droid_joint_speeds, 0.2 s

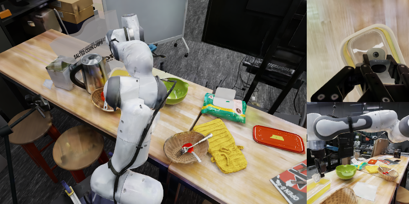R joints 32 34 26 -71 -19 99 -40, 470 531 114, 5 -7 -100, -99 -13 -4, 34. Camera -95 -254 860, 45 52 -73, 75 -66 0

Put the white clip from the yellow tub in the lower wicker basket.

[0.01, 0.00, -0.01, -0.01, -0.02, 0.02, 0.01, 1.00]
